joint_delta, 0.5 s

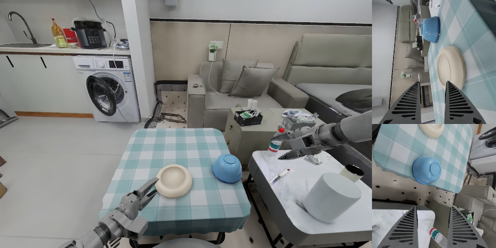R joints -75 -78 26 -106 -9 9 55, 548 -401 261, 58 21 -79, 74 27 62, 78. L joints 74 68 35 -118 45 16 21, 452 146 115, 84 -48 -25, -22 13 -97, 60. Base. Camera 44 21 713, 84 -2 -55, -1 -100 2

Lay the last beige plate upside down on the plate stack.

R500500500500500500500502 L593576437427464538521520 B500500500
